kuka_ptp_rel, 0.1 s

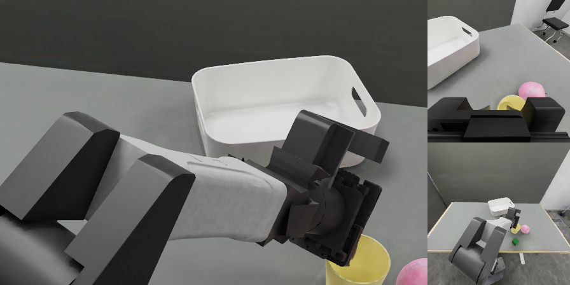R joints -49 81 40 -1 6 -3, 216 -280 73, 41 -63 -66, -78 -62 11, 39. Camera -237 -38 665, 75 -14 -65, -19 -98 0

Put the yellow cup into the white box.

PTP_REL {A1 0.11, A2 0.09, A3 0.00, A4 -0.14, A5 0.31, A6 0.16}
GRIP(37.4)
